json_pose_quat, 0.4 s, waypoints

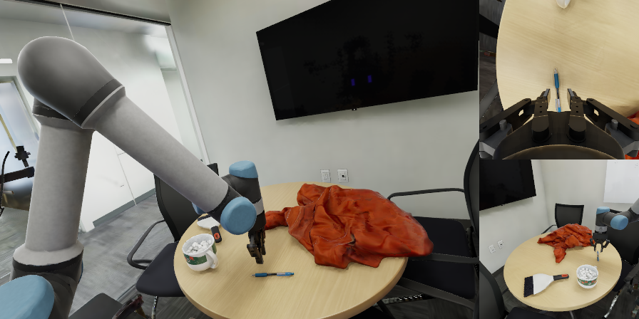R 495 -139 83, 1 4 -100, 97 26 2, 32. Camera -19 -514 561, 79 56 -25, 52 -82 -23
{"arm": {"position": [0.495, -0.139, 0.083], "rotation": [0.009, -0.609, -0.793, -0.020], "gripper": 0.032}}

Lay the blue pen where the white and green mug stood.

{"arm": {"position": [0.506, -0.167, 0.080], "rotation": [0.001, -0.576, -0.818, 0.003]}}
